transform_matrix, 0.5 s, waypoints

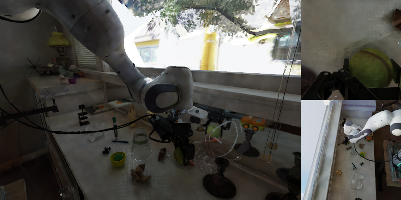R 608 -161 21, 9 -4 -100, 42 91 0, 64. Camera 208 -444 396, 63 72 -28, 75 -66 -2
matrix: -0.904 0.419 0.089 0.608 0.417 0.908 -0.042 -0.161 -0.098 -0.001 -0.995 0.021; gripper: 0.064

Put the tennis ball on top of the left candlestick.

matrix: -0.975 0.200 0.098 0.583 0.199 0.980 -0.017 -0.171 -0.099 0.003 -0.995 0.088; gripper: 0.024
